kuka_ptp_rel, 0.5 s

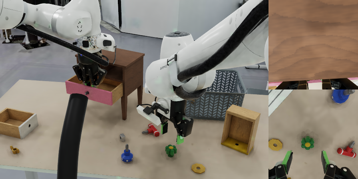R joints 33 -8 -3 -139 -1 131 -103, 408 -170 77, 0 0 -100, 69 73 0, 61. L joints -23 14 -3 -99 3 114 -6, 570 135 145, 1 0 -100, -36 -93 0, 20. Camera -410 -157 671, 88 12 -46, 13 -99 0

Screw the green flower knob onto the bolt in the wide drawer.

R: PTP_REL {A1 0.05, A2 1.71, A3 0.03, A4 -1.37, A5 0.07, A6 3.28, A7 0.24}
R: GRIP(59.5)
L: GRIP(0.0)
